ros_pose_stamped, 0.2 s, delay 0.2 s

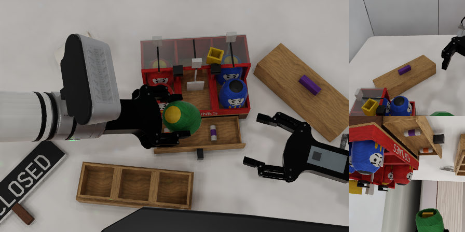R 272 -121 197, 42 90 -13, -90 41 -11, 63. L 319 0 204, 18 -77 -62, -98 -12 -13, 51. Camera 105 21 764, 36 -3 -93, -8 -100 0
right_pose: {position: {x: 0.2721, y: -0.1210, z: 0.1972}, orientation: {x: -0.438, y: 0.612, z: 0.320, w: 0.576}}
right_gripper: {position: 0.0632}
left_pose: {position: {x: 0.3192, y: 0.0003, z: 0.2042}, orientation: {x: 0.654, y: -0.616, z: 0.364, w: 0.243}}
left_gripper: {position: 0.0514}

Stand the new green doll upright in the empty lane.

right_pose: {position: {x: 0.2715, y: -0.1210, z: 0.1974}, orientation: {x: -0.438, y: 0.612, z: 0.320, w: 0.576}}
right_gripper: {position: 0.0638}
left_pose: {position: {x: 0.3407, y: -0.0159, z: 0.1848}, orientation: {x: 0.776, y: -0.425, z: 0.409, w: 0.224}}
left_gripper: {position: 0.0105}
